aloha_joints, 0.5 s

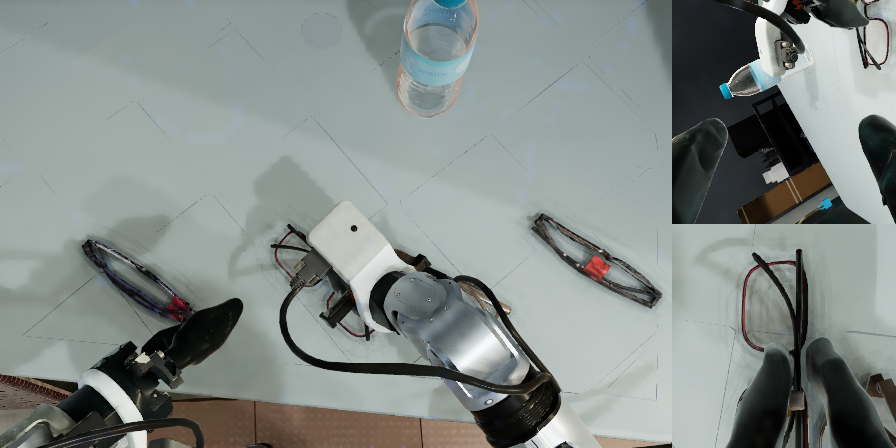R joints -45 -5 26 14 16 70 10, 359 30 28, 49 44 -75, 65 -76 -2, 7. L joints -5 60 4 -11 39 -48 -21, 288 132 172, 60 -71 -37, 2 48 -88, 70. Camera 158 48 847, 29 -3 -96, -9 -100 0
[-0.092, 1.047, 0.071, -0.189, 0.680, -0.841, -0.365, 0.99, -0.777, -0.094, 0.454, 0.236, 0.284, 1.222, 0.174, 0.11]

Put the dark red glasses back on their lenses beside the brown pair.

[-0.092, 1.047, 0.072, -0.189, 0.680, -0.841, -0.366, 1.00, -0.775, -0.090, 0.465, 0.236, 0.278, 1.217, 0.171, 0.00]
